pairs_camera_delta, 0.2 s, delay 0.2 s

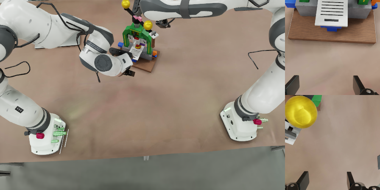R 127 -354 895, 47 13 87, 23 -97 2, 67. L -106 -135 1107, 16 -3 99, 95 29 -14, 87. Camera 1057, -1 -41 -91

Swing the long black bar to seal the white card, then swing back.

R: position x=-34 y=-20 z=+4 rotation rx=-17.9 ry=-10.8 rz=-25.6 grip=-1 | L: position x=+0 y=+0 z=+0 grip=+1
